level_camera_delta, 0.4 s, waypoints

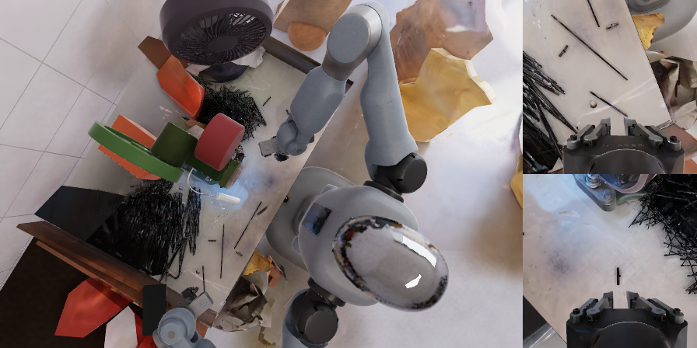R 55 1233 134, -13 99 -4, -28 0 96, 20. L -215 1162 -367, 0 100 0, 60 0 -80, 21. Camera 1272, 0 100 4, 100 0 0

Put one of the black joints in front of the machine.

R486526495500500500499 L500500500500500500499
